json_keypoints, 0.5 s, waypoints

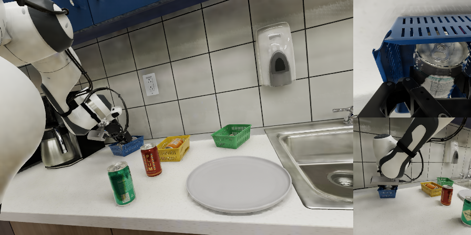R 735 309 32, 44 -16 -88, 35 94 0, 57. Camera -39 -269 287, 92 34 -17, 31 -93 -20
{"arm": {"points": [682.5, 328.2, 138.4, 721.8, 272.9, 32.1, 748.6, 345.3, 32.4]}}

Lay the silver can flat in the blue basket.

{"arm": {"points": [680.9, 327.6, 137.4, 716.8, 265.0, 31.1, 749.1, 351.4, 31.1]}}
